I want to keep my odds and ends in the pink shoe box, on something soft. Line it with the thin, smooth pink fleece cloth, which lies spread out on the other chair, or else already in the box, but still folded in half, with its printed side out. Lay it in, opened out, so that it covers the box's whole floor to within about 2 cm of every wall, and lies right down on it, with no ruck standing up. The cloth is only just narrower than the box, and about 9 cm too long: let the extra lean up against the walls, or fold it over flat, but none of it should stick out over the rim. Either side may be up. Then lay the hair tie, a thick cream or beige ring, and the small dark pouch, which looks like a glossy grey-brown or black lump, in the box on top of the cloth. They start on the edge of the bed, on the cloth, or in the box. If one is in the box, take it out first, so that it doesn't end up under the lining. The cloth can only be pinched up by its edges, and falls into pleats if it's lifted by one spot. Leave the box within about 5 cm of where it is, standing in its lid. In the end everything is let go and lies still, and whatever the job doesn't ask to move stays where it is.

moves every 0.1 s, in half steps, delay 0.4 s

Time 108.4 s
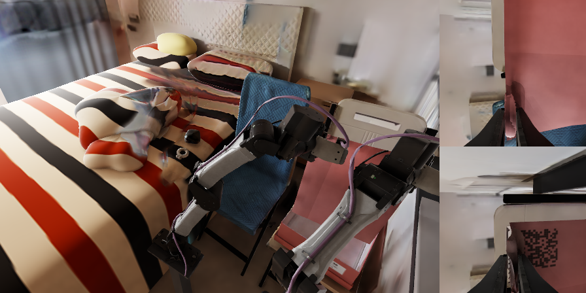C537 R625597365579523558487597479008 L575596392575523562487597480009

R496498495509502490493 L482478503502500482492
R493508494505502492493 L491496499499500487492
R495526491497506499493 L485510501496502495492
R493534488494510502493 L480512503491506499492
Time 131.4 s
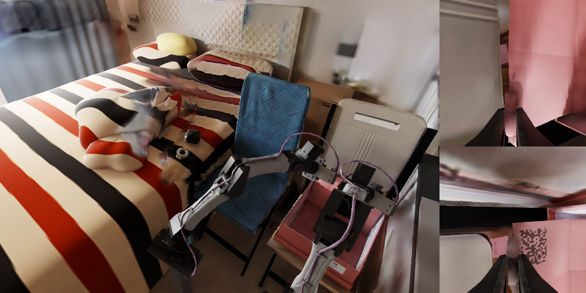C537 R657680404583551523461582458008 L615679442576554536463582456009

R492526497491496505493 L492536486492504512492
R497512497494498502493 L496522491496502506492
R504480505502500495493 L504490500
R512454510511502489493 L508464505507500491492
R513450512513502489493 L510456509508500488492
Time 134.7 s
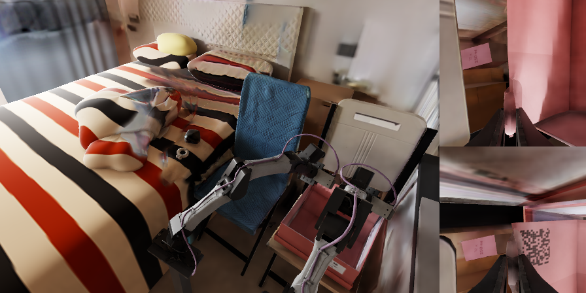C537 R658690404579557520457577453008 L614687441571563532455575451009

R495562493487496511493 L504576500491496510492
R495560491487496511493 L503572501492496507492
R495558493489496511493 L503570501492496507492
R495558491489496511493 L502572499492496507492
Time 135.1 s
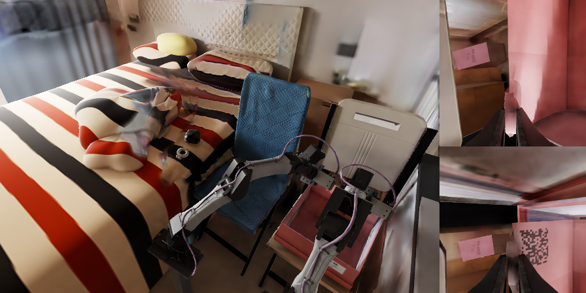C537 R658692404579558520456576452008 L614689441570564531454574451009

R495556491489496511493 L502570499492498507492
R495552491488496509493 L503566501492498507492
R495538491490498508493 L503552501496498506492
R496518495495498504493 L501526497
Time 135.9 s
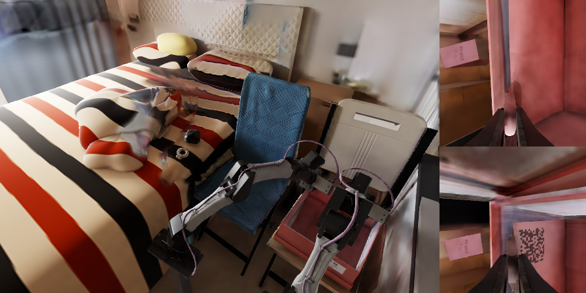C537 R657699404576563518453571447008 L615698441567568531452570447009

R498494501 L496500500
R500494500 L496500500
R500494500 L497500497
R500494500 L496500500
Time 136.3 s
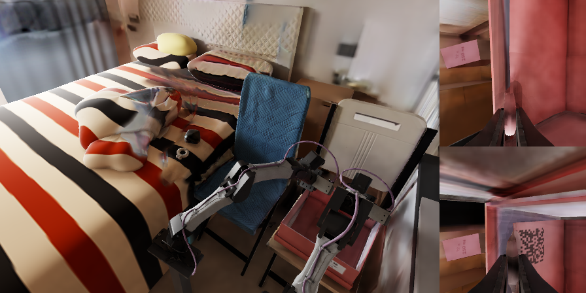C537 R657700403575563518453571447008 L615698441567567531453571447009

R500494500 L496500500
R500494500 L496500500
R500494500 L497500497
R500494500
R500494500 L496500500
R500494500 L496500500
R500494500
R500494500
R501494502500500500514 L498496501499500503514
R504492505500500500512 L501492504499500503511
R503494503499502498509 L501494504498500501509
R508490503 L506504504
R495444498 L499470492501502497500
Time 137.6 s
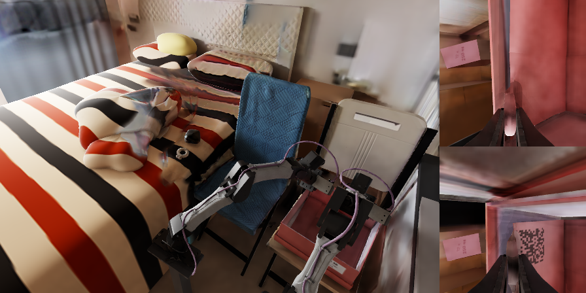C537 R657700403575563518453571447008 L615698441567567531453571447009

R481400490 L493422481502502493500
R465372481496494500500 L473386480496494491500
R457362482490486502500 L452348486491486488500
R467410487488488502500 L464360490494486485507
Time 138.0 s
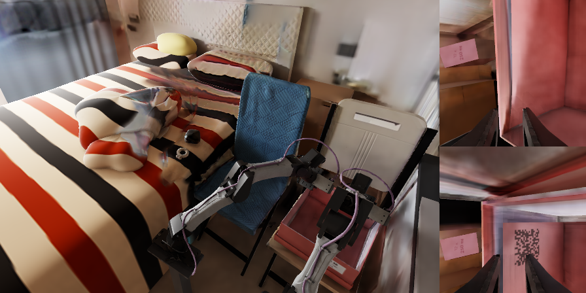C537 R656700403574565518452569446019 L613696441565570530451569447019

R465462486478482509500 L454390503489480483507
R460500485467474515500 L442428512483472483505
R466506490471476513500 L451458512484474487500
R467488491474472510500 L452446525484470480505
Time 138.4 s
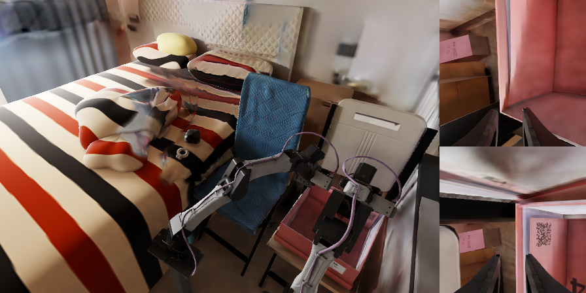C537 R652685400574564519454569445019 L609691439562573529450565443019

R465476492476470509500 L449430535484466474505
R473474496481474505500 L458434531486470475500
R473478496479470506500 L456424532487468473505
R468486495476466505500 L455424528485466472505
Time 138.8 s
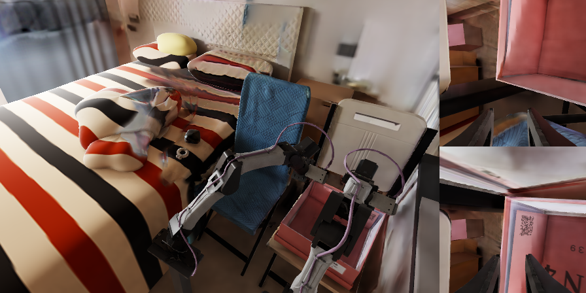C537 R646682397567572518456558431019 L598682436558576528457559432027

R475488497480472503500 L463440521486474475500
R473488497480468503500 L456438525484470476506
R470490499480464503500 L448440526480468476506
R477488500484470502500 L458448518484474480500
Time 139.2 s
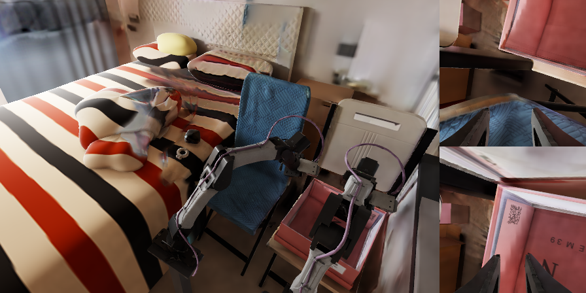C537 R642680395561577519462549422019 L589679439556577530468553422033

R473490502483466500500 L450446519481472479505
R470496501482462498500 L443446520481470479505
R475498501485466499500 L452456514483476483500
R470506501483464500500 L445452519482472481505
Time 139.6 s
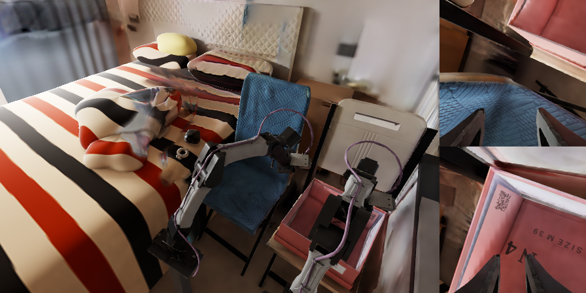C537 R637681393554582519474537411019 L578674442554578531486545412041

R468512500481460501500 L443450518479470480505
R472514500485466499500 L452460514483474483500
R472512500485464499495 L447454518483472483506
R471510503486460497495 L441456519483470483506
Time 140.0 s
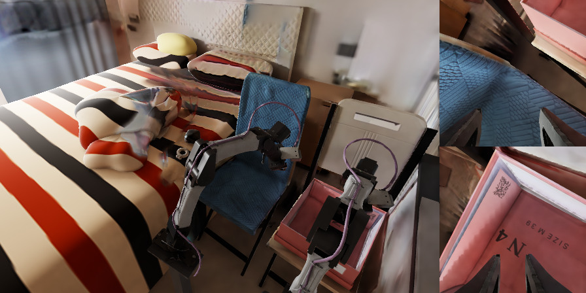C537 R633680392550584522489531405019 L568671444553579531500536407047

R476508505489466498500 L448462516485474484500
R474512504487462499500 L440462521485472484505
R474512506486460497500 L438460524485470484505
R476512505489464498500 L446464521486474486500
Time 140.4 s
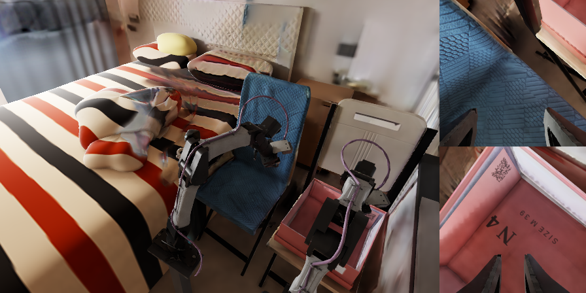C537 R628682391545586523505523403016 L558667446551581530515526405054

R474512504489464498500 L441464525489470487505
R472510504489462498500 L437466524489468487505
R474510504489464498500 L441468525491472487500
R472512504489462498500 L434468530491470487505
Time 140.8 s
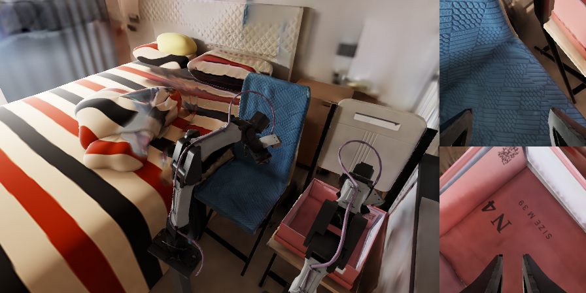C537 R624684390540588525522517404015 L547665449548582530531516406060

R472514504487460499500 L433468532493468488505
R474514504487464499500 L439472530494470490500
R474512504487462499495 L436472533496468489505
R470514501487462499495 L431474537498468490505
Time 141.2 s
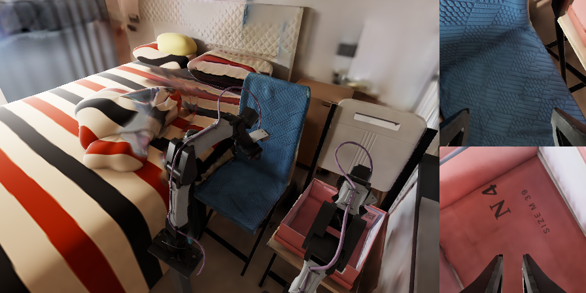C537 R620686390536590527538512408015 L536662453545584531546508412066

R472514500487464499500 L433474538498468490500
R470514501487462499500 L430474542501468491505
R470514501487462499500 L431476544503468492505
R470514501487464499500 L432474546506468493500
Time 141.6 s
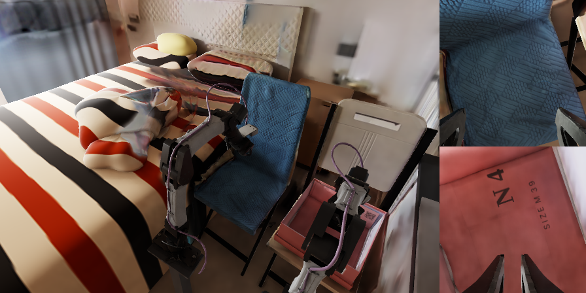C537 R617688390531591527552507415013 L526661456541585533559503419072

R479510502491474499500 L429474549507466495500
R488504502496484500500 L426474552507466497500
R494502502498492501500 L426472554510466498500
R497502503 L426472558512466498508
